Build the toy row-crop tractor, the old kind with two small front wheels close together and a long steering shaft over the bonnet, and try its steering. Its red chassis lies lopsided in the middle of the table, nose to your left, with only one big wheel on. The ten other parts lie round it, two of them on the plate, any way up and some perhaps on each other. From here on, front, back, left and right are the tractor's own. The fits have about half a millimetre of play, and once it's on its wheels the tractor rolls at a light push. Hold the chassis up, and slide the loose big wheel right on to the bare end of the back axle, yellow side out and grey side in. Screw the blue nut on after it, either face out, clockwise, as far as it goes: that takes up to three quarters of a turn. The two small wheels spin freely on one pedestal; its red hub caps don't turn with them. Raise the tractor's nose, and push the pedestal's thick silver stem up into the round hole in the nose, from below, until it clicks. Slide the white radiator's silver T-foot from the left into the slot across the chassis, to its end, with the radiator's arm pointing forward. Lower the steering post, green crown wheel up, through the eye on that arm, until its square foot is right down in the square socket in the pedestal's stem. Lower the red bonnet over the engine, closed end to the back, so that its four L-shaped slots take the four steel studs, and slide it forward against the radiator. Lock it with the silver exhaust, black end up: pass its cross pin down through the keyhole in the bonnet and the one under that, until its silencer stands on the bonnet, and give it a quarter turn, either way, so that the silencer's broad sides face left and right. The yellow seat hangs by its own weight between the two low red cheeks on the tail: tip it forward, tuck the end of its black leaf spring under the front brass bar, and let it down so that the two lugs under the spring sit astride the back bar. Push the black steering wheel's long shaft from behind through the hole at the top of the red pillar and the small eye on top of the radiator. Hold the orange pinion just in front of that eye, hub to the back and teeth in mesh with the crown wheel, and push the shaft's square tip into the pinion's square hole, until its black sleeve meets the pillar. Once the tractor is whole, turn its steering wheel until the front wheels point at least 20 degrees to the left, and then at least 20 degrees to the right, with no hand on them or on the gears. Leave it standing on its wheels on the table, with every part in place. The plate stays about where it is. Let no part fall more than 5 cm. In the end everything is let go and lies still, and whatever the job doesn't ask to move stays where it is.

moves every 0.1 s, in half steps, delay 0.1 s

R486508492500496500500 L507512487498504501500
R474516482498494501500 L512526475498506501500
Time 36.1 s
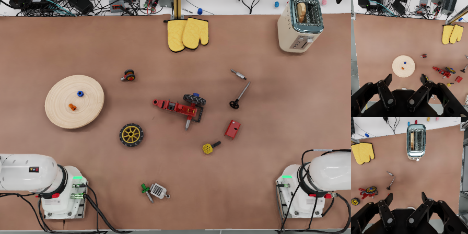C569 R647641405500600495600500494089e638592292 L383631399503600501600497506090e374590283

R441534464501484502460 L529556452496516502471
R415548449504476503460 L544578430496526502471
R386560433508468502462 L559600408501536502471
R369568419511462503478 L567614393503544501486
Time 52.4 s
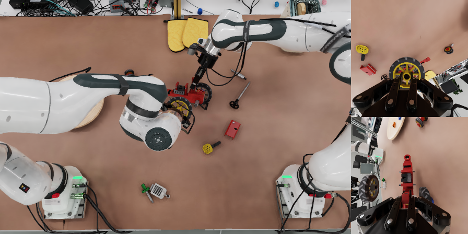C569 R518730374458573446524566571017e625625338 L503710338515580558427469561027e396593283

R461442521492500523490 L566476530536564549490
R467442523494500522490 L551488531530548538490
R468444524494500522490 L534496525522530524490
R469446526495502521490 L525498516516518512490
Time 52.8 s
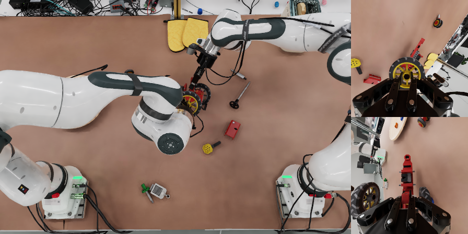C569 R516729374457571444522568570017e625627340 L512707342516574565459445573027e400596287

R474454528496502518490 L518496508510510506490
R484470525498502513490 L514490504508506502490
R493484515498502508490 L511488503510504501490
R497496506 L509486504509504500490
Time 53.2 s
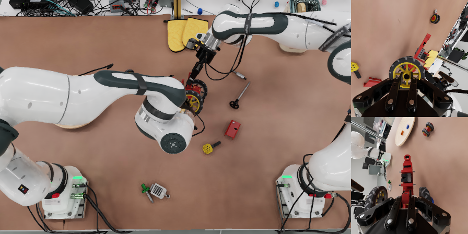C569 R513723377452567443517571569017e626628340 L513709344516573566465442573027e402597290

L510488501509504500490
R498504496 L507490501506502499490
R498502496 L504494500
L501496502
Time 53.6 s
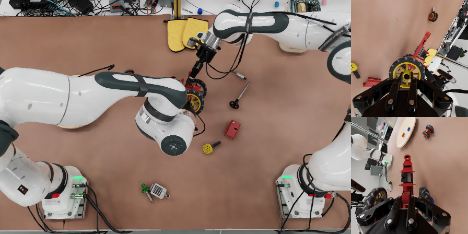C569 R513723377450565443516572568017e627630341 L514707344517571568467439572027e402597289

hold
hold
hold
hold
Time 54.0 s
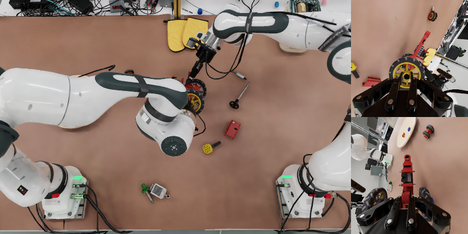C569 R513722377450565443516572568017e626630341 L514707344517571569466439572027e403597289

hold
hold
L504504498
L508508498500498500490
L508512502
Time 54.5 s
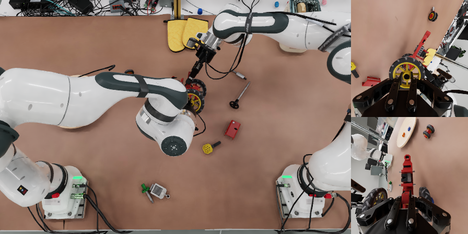C569 R512722377450565443516572568017e626630341 L514707344517571569466439571027e403597289

L508514510502496499490
L509518513
R503500501 L508520514
L509520513
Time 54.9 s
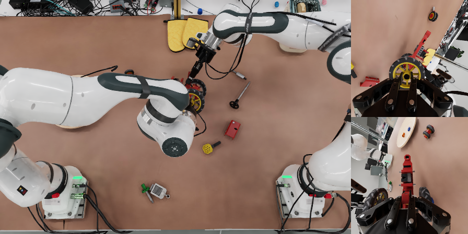C569 R512722377450565443516572568017e626630341 L515708345517570570464438570027e404598290

L509518513
L509516513
L508514511
R504502498 L507512508
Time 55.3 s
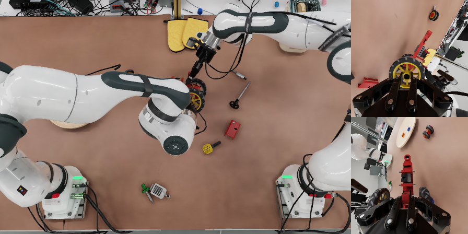C569 R512722377450566443516571568017e626629341 L515710347516570570464438570027e405599292

R504502498 L507510505
R503502496 L505506502
L505504502
L505504502
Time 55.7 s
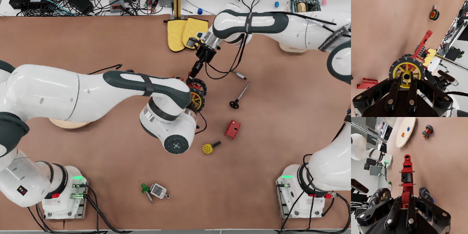C569 R513722377451566443516571568017e626629341 L515711348516570570464438570027e405599293

L504504500
L504504500
L503504501
hold
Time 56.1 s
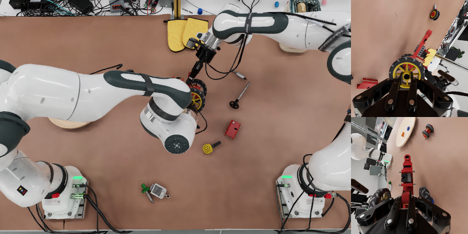C569 R513723377451566443517571568017e626629341 L516711348516570570464438570027e406599293

hold
hold
hold
hold
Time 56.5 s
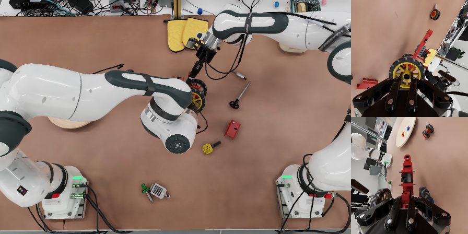C569 R513723377451566443517571568017e626629341 L516711348516570570464439570027e406600294

L500500500
L499502503
L500504504
L500506504
L502508504
L503508505
L503510505
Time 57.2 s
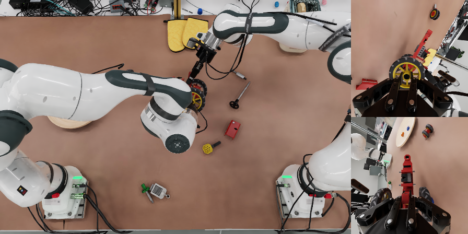C569 R513723377451566443517571568017e626629341 L516712349516570570464438570027e406600294

L503508505
L503508505497500499490
L504508503
L502508504
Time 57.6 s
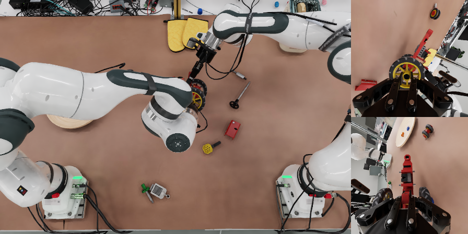C569 R513723377451566443517571568017e626629341 L516713349516570570465438570027e407600295

L503508505
L502506504
L503506501
L503504501
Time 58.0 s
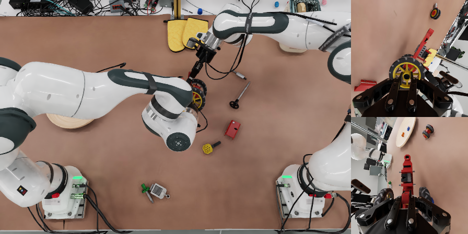C569 R513722377451566443517571568017e626629341 L516713350516570570465438570027e407601295

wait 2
L502506504
L501510506
L502516512
L502520517
L504518516
